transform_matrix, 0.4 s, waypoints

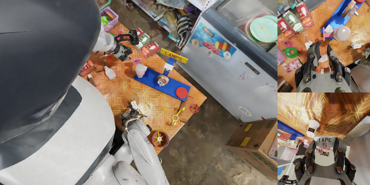R 175 -56 75, 19 44 -88, -98 6 -19, 62. L 385 150 198, 43 -28 -86, -51 -86 2, 17. Camera 128 -177 925, 20 19 -96, 71 -71 1
right matrix: 0.030 -0.981 0.193 0.175 -0.896 0.059 0.440 -0.056 -0.443 -0.186 -0.877 0.075; gripper: 0.062
left matrix: 0.744 -0.509 0.433 0.385 -0.427 -0.861 -0.277 0.150 0.514 0.021 -0.858 0.198; gripper: 0.017

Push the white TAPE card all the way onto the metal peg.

right matrix: 0.233 -0.869 0.437 0.240 -0.960 -0.134 0.246 -0.076 -0.155 -0.477 -0.865 0.102; gripper: 0.021
left matrix: 0.744 -0.510 0.432 0.385 -0.428 -0.860 -0.278 0.150 0.513 0.022 -0.858 0.198; gripper: 0.019
